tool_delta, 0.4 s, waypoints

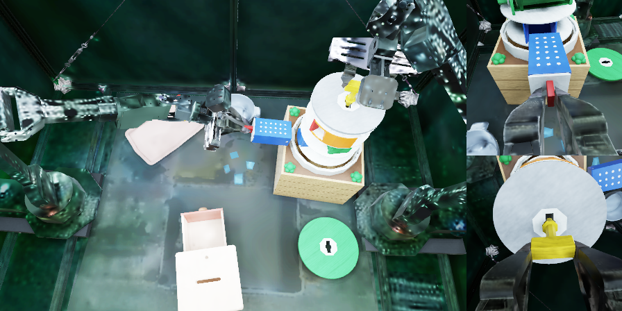R 243 510 376, 2 100 -2, -97 3 24, 42. L 34 696 386, 93 37 -6, -7 1 -100, 7. Camera 927, 0 91 41, 100 -1 0

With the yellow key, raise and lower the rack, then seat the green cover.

R499502495498500501458 L507498499500502500493
